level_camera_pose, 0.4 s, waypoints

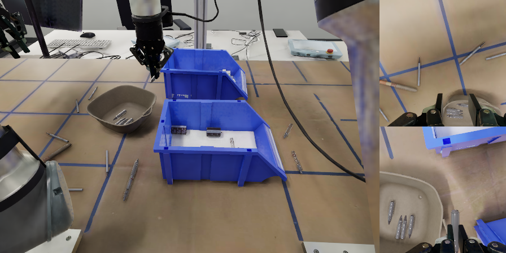R -113 323 605, 0 100 0, 95 0 -30, 9. L -508 254 626, 23 97 -2, 31 -6 95, 34. Camera 508, -1 67 74, 100 2 0
R472581401500600500595500470009 L373563406523597498531494595034

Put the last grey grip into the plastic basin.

R438613400500600500588500452000 L373564406522597499530494595033
